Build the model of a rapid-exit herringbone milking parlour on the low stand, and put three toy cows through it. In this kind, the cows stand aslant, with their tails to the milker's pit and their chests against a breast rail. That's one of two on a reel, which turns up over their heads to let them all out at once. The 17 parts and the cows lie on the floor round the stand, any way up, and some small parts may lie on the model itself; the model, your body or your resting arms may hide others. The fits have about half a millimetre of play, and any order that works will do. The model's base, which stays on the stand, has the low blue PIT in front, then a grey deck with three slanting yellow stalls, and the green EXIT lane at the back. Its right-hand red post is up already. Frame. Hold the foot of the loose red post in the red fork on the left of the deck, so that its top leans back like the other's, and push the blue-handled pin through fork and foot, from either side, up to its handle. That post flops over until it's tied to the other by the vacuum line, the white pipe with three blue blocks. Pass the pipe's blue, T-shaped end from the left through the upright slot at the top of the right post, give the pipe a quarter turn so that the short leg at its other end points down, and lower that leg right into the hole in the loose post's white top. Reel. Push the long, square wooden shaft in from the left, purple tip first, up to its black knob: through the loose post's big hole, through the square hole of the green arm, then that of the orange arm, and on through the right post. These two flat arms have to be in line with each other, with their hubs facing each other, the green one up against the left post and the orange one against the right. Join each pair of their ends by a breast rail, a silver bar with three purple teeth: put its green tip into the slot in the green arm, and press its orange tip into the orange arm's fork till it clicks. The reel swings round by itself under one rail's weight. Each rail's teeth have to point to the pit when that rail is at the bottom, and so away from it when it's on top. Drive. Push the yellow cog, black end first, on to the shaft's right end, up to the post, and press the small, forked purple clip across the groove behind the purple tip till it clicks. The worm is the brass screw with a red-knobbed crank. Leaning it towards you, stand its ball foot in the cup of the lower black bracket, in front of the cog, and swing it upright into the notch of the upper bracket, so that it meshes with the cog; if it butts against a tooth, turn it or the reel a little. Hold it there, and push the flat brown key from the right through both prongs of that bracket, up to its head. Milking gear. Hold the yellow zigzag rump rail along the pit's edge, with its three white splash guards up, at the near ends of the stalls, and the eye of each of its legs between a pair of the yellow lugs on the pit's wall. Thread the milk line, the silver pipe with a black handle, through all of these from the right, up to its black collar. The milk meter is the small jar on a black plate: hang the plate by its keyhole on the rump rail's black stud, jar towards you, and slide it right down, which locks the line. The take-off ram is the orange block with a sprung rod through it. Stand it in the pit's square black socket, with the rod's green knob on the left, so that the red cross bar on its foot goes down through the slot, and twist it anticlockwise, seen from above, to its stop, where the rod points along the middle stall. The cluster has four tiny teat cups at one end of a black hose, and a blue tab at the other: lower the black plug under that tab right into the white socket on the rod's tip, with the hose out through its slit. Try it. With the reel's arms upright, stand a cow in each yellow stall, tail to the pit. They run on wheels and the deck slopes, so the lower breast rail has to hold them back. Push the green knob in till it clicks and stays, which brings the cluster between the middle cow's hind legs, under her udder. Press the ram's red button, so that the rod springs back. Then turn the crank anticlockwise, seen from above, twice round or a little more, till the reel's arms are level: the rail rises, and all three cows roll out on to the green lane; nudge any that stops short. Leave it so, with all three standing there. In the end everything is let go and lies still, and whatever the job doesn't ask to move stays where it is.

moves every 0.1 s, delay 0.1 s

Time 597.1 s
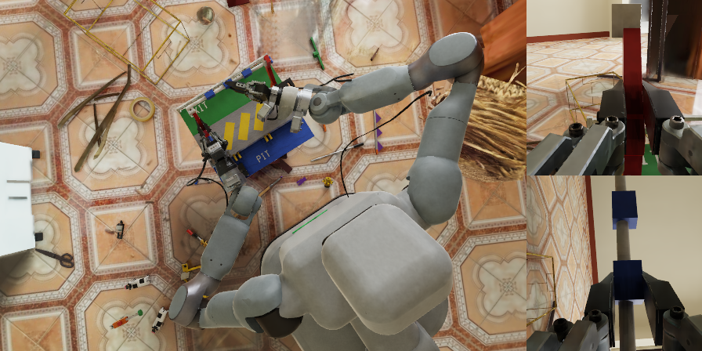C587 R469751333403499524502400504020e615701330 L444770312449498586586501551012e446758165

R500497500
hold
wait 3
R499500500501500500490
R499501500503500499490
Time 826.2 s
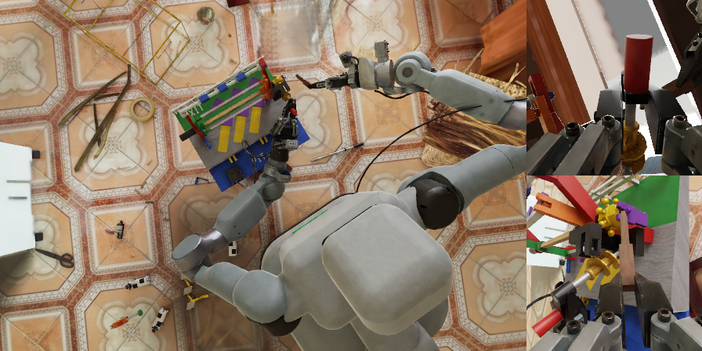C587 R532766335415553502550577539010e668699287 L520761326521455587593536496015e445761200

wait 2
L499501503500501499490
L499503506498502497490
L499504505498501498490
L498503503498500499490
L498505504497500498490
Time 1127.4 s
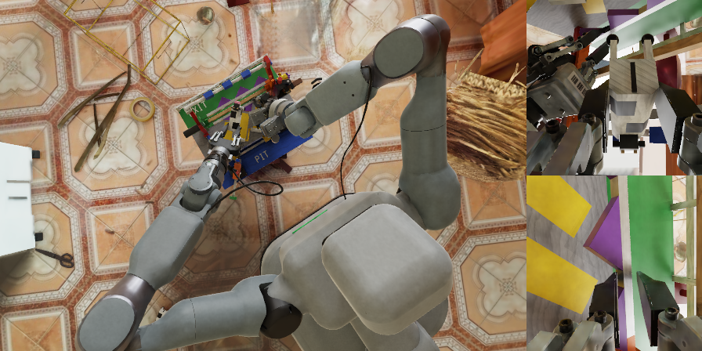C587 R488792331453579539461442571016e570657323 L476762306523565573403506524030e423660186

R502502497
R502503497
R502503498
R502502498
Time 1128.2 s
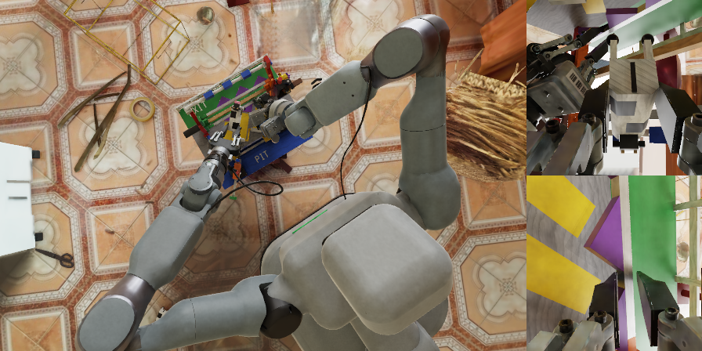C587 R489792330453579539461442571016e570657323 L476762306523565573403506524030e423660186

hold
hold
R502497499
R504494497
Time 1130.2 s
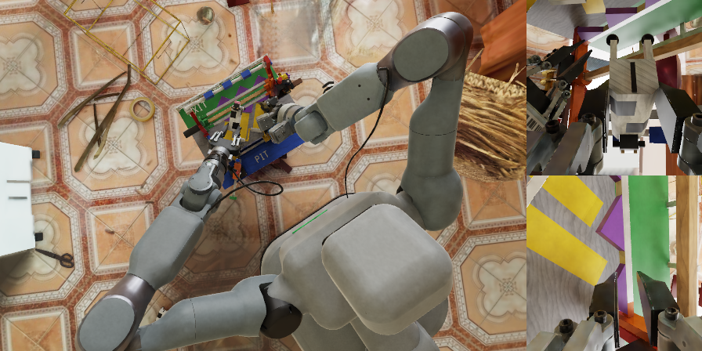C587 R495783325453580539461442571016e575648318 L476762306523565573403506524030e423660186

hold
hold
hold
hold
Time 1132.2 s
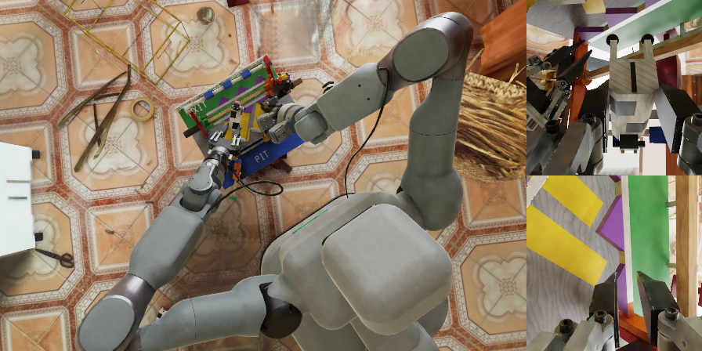C587 R495783325453579539461442571016e575648318 L476762306523565573403506524030e423660186

hold
hold
hold
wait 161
R511488494500500500517 L508491492497499501490
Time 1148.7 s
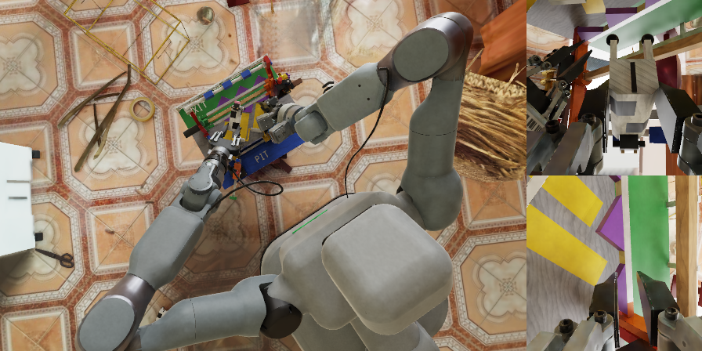C587 R495783325453579539461442571016e577647318 L476762306523565573403506524030e423660186

R523475489500500500517 L515481485494498502490
R525469492500497503512 L524484490494499503490
R521469497499494507500e549477483 L524496497494499504490
R516479500499496506500e537484487 L518503499496500503490
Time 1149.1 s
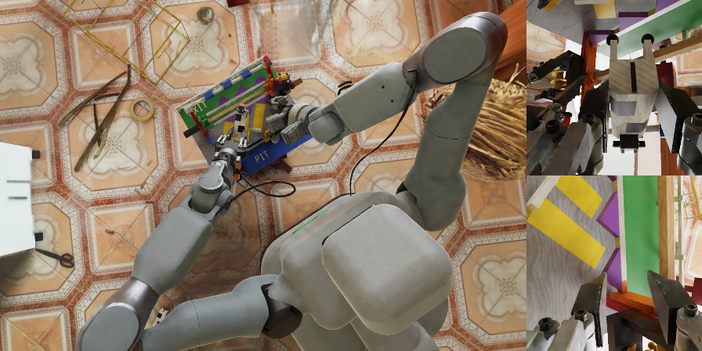C587 R502773322449578537461441570032e588641314 L481758302518572568402506520030e426655187

R519481504498497505500 L514508503497500502490
R522477506496496506500 L513513505496499501490
R524474510497497507500 L513513507497500501490
R525476512495500503500 L515510508497499502490
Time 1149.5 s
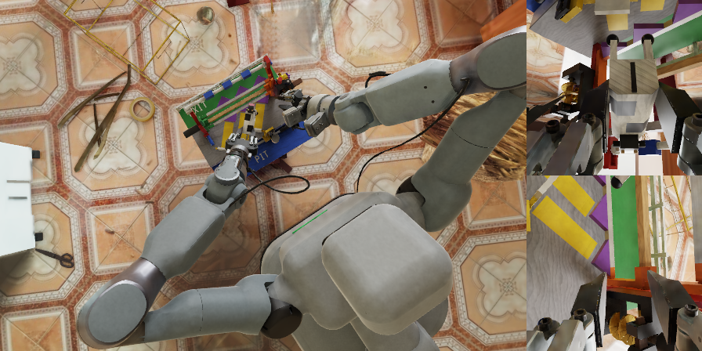C587 R509763324439574530461440570032e608636307 L487762303515576564402504519030e429651198

R527479514492502499500 L518509506495498502490
R522477518494502499500e540497473 L519506506496499502490
R518477525494500499500e532502480 L511509510496499502490
R514477528492498499500 L505513514495499503490
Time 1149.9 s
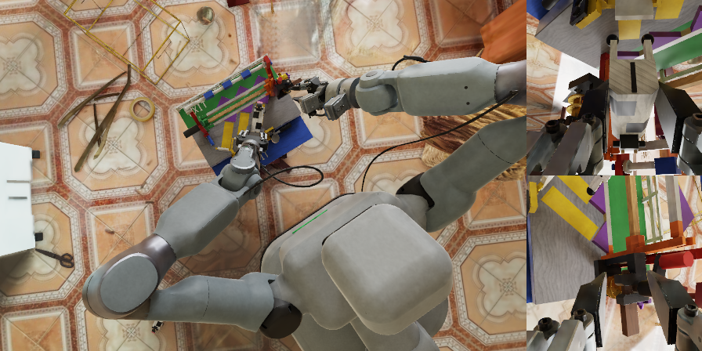C587 R519755327440577521461449576032e626634297 L494766306512580559401503516030e433649211

R511479532494499500500 L501513515495498503490
R512484533494500498500 L498512515496498502490
R514489531491499496500 L495513514496499502490
R509492525495500497500e505510509 L495508510
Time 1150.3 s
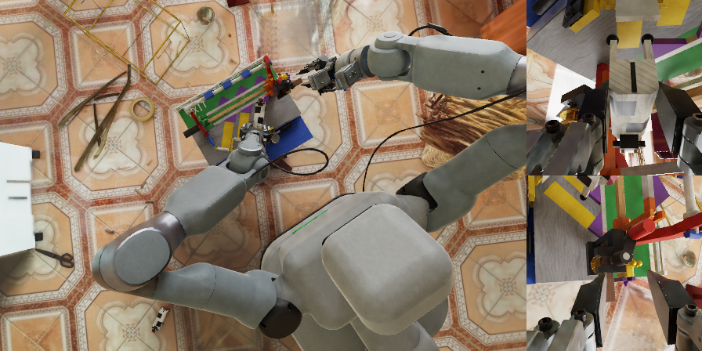C587 R524749337442581509456460581032e631635294 L494771311507584553401500513030e437650221

R507495523496500497500e504512511 L499502505
R507497517494499497500
R507496521495500497500
R506497516496499497500
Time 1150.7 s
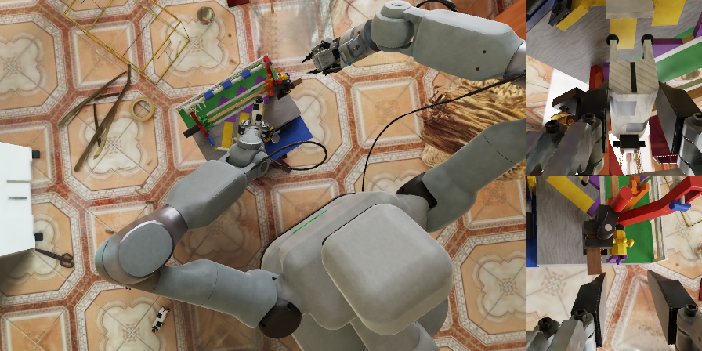C587 R528747345446584501454469583032e630638298 L493772313507585552401500513030e437650224

R505497514497499498500
R504498511497500498500e498506507
R503499509498500498500e499506507
R503499509498500499500
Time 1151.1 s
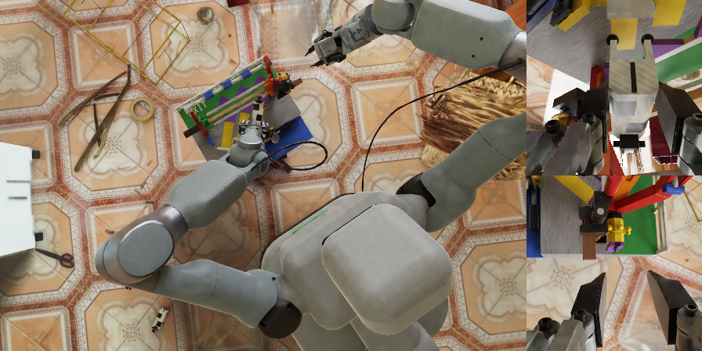C587 R530747349449586496452475584032e628639301 L493772313507585552401500513030e437650224

R504499508497500499500
R503499508497500499500
R502499507
R501499504
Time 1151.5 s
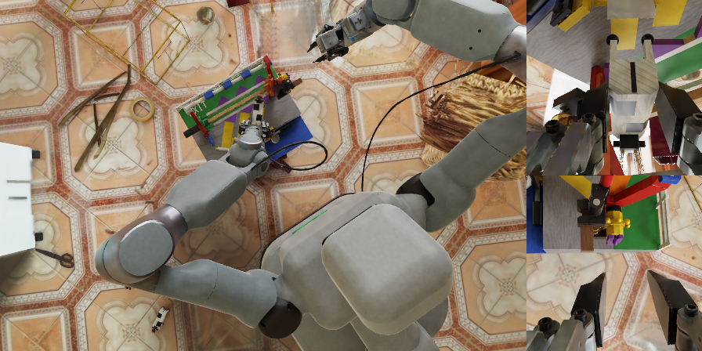C587 R532746352450586492451479585032e627640303 L493772313507585552401500513030e437650224

R500500501
hold
hold
hold
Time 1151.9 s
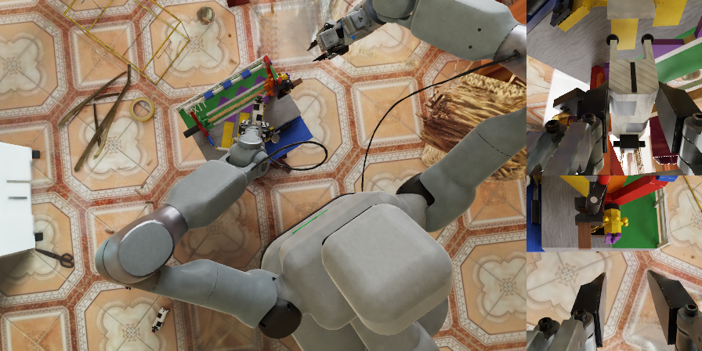C587 R532746352450586493451479585032e627640303 L493772313507585552401500513030e437650224

hold
hold
hold
hold
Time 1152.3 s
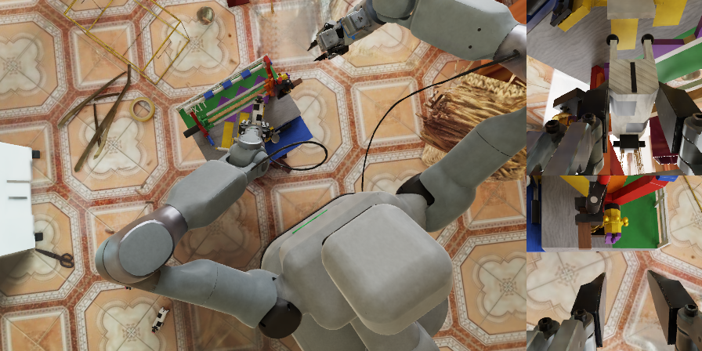C587 R532746352450586492451480585032e627640303 L493772313507585552401500513030e437650224

hold
hold
hold
hold
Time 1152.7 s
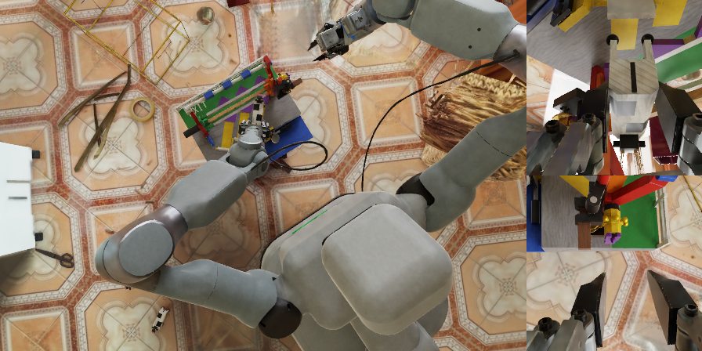C587 R532746352450586493451479585032e627640303 L493772313507585552401500513030e437650224

hold
hold
hold
hold
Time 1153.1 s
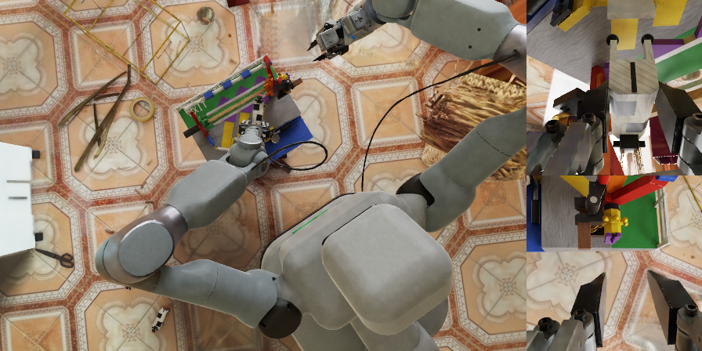C587 R532746352450586493451479585032e627640303 L493772313507585552401500513030e437650224

hold
hold
hold
hold
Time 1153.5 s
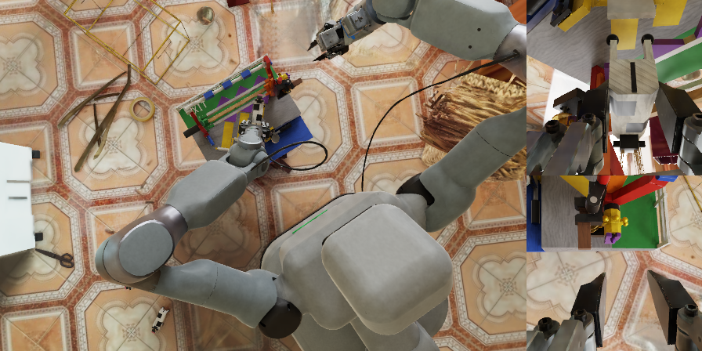C587 R532746352450587493451479585032e627640303 L493772313507585552401500513030e437650224

hold
hold
hold
hold
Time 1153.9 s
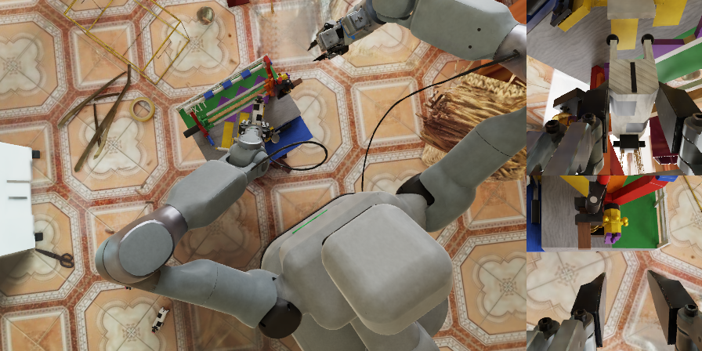C587 R532746352450587492451479585032e627640303 L493772313507585552401500513030e437650224

hold
hold
hold
hold
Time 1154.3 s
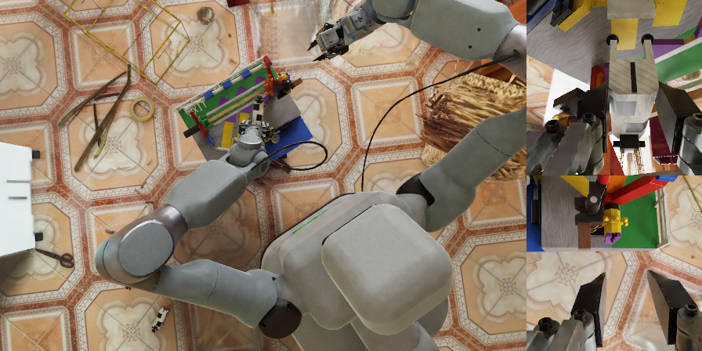C587 R532746352450587492451479585032e627640303 L493772313507585552401500513030e437650224

hold
hold
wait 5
L500511500
L501522501
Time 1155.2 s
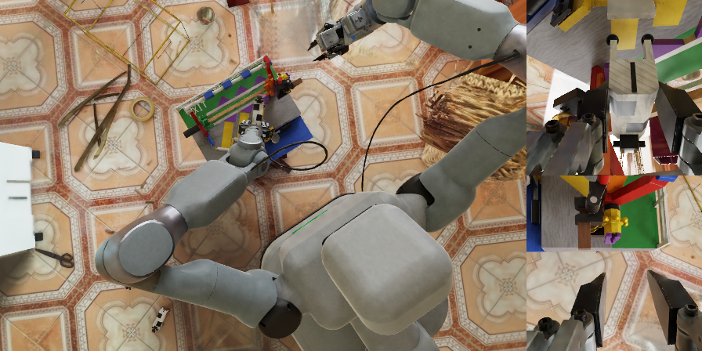C587 R532746352450587492451479585032e627640303 L493773313507585553401500513030e437651225

L499527500498500499490
L498523501497500499490
L497516502498499499490
L498513502496499498490
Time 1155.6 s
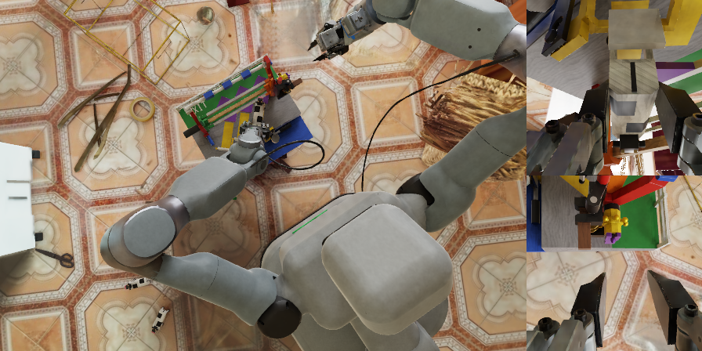C587 R532746352450587492451479585032e627640303 L494782313508586550401501513030e437656230

L498511502495500497490
L497509504496500498490
L496508503496499498490
L497508502496499498490
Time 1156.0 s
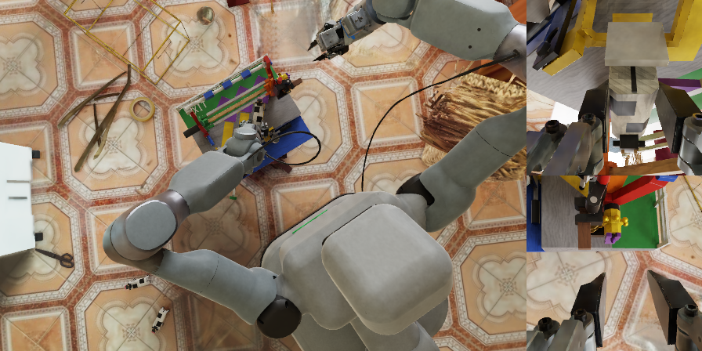C587 R532746352450587492451479585032e627640303 L494786314511589545401506513030e437658232

L497507502
L499508501
L500507500
L499503500
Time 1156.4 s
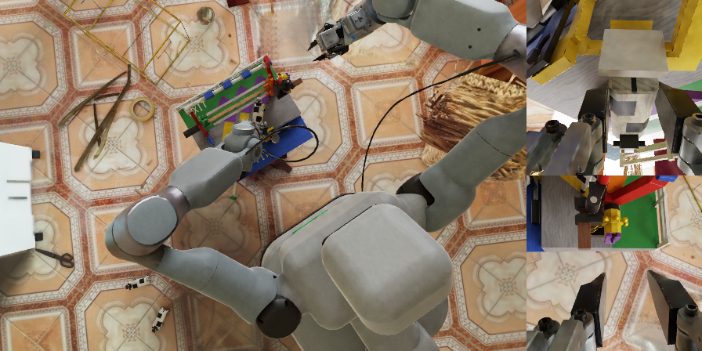C587 R532746352450587492451479585032e627640303 L493789315512590542401508512030e437660233

hold
hold
hold
hold
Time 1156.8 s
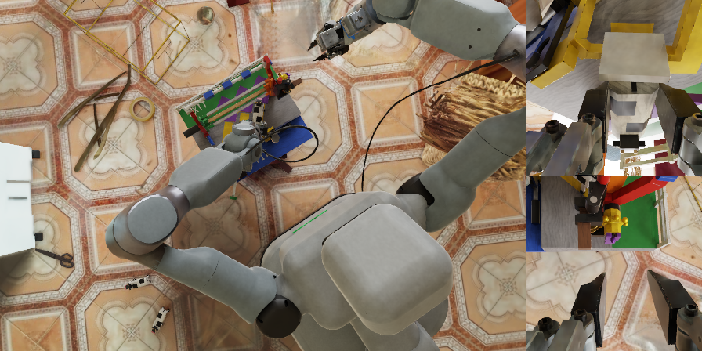C587 R532746352450587492451479585032e627640303 L493790315512590542401508512030e437660234

L499500501501500500514
L499500501501500500509
L500501499500500500507
hold
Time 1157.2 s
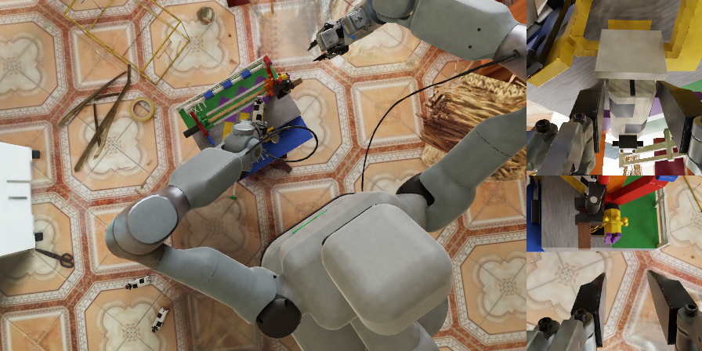C587 R532746352450587492451479585032e627640303 L493790315512589543401507512037e437660234

hold
hold
hold
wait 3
L498483492500500500540
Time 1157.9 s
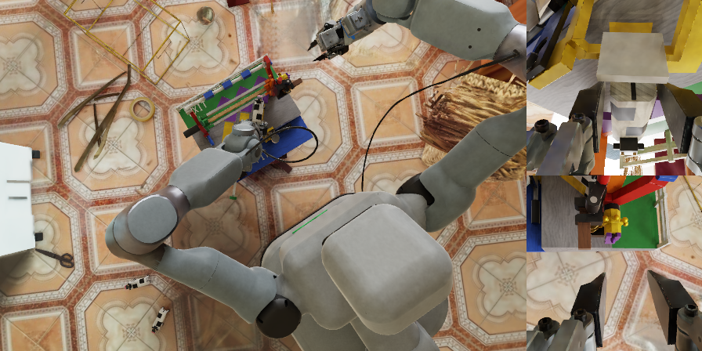C587 R532746352450587492451479585032e627640303 L493790315512590543401507513038e437660233

L497467484499500500540
L487468483500494500530
L479478482501489500512
L480487482500490500500
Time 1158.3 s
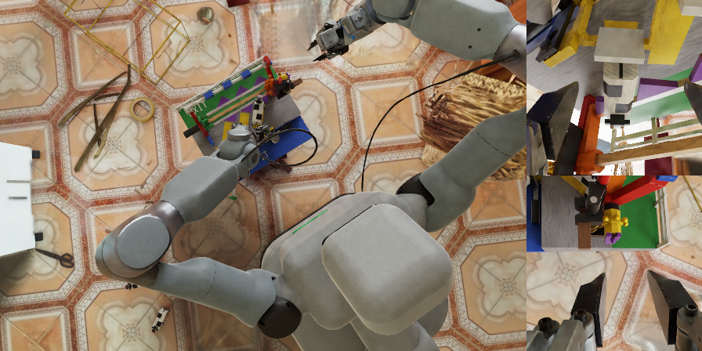C587 R532746352450587492451479585032e627640303 L489780309510590543400508506077e435654224

L480489482500490499500
L475489481500487499500
L477490482499488500500
L479491481499489500500
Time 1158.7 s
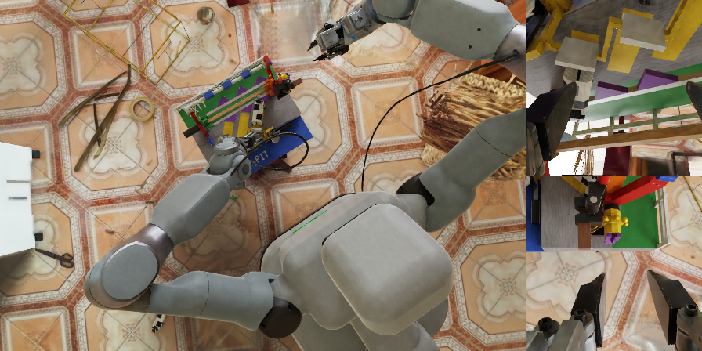C587 R532746352450587492451479585032e627640303 L479776301503590543401509488078e431651212

L476491479500487500500
L479493480500488499500
L481494479499489499500
L477494476499487500500
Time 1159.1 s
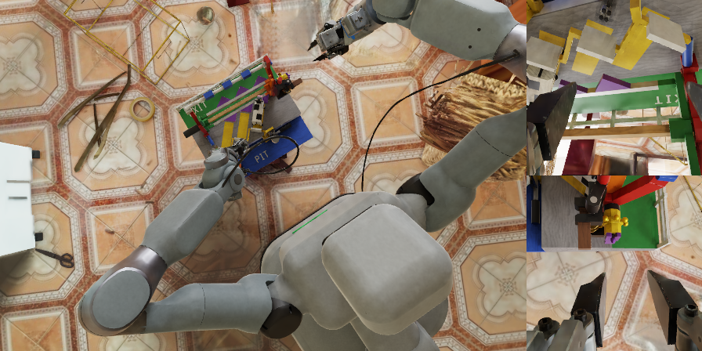C587 R532746352450587492451479585032e627640303 L469773293496590542405509471078e429650201

L479495478499488500500
L482497476499489499500
L480498474499488499500
L481500474499488499500
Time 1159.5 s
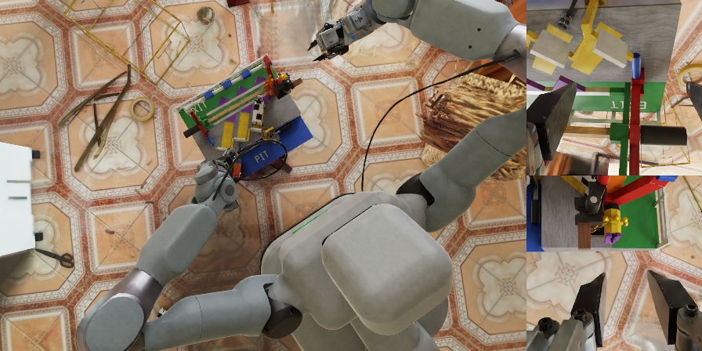C587 R532746352450587492451479585032e627640303 L460772283489591539412509454078e428651190

L483502473499489499500
L484504470498489499500e501503475
L485505471498489499500e502503477
L486507471498489499500
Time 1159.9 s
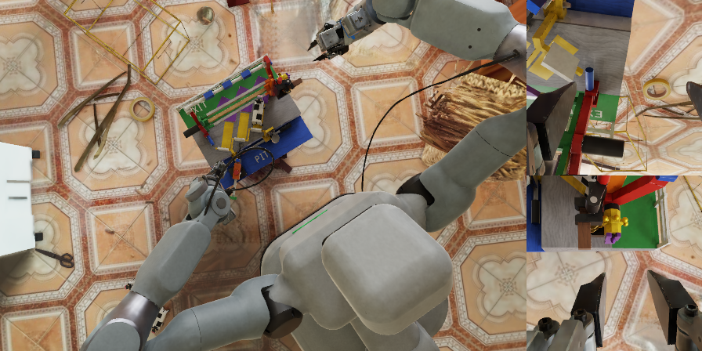C587 R532746352450587492451479585032e627640303 L452773271484592535421509439078e427654178

L489510469497490499500
L491511470497491499500
L490512471498491499500
L490513470498491499500
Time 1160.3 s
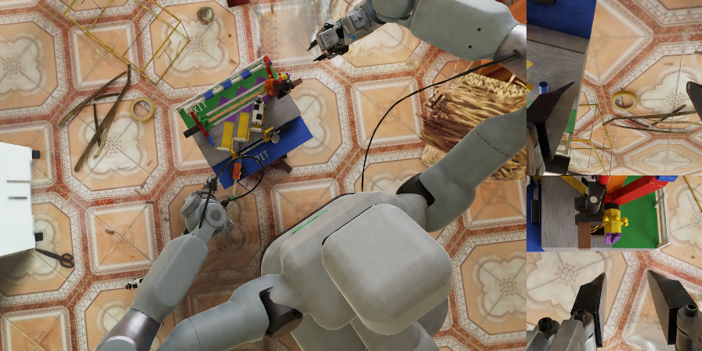C587 R532746352450587492451479585032e627640303 L447778258480594529431507428078e427658168

L491513471498492499500
L490513472498492499500
L488514470499491499500
L488514472499491500500
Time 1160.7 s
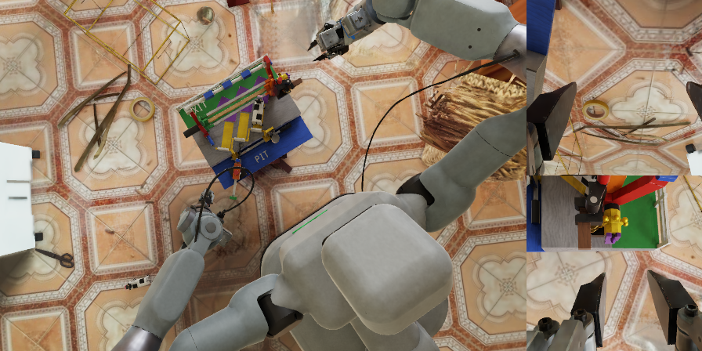C587 R532746352450587492451479585032e627640303 L442783246478595523441506420078e428664158

L488514473499491500500
L485515472499491500500
L486514473500492500500
L482514473500492502500
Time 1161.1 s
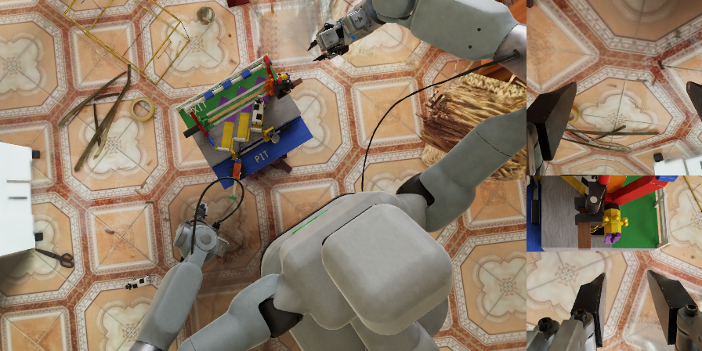C587 R532746352450587492451479585032e627640303 L437790235476595520451506413078e430666150

L479515472499491503500e506491498
L481515474499491502500
L479515476500492502500
L476515475501492503500
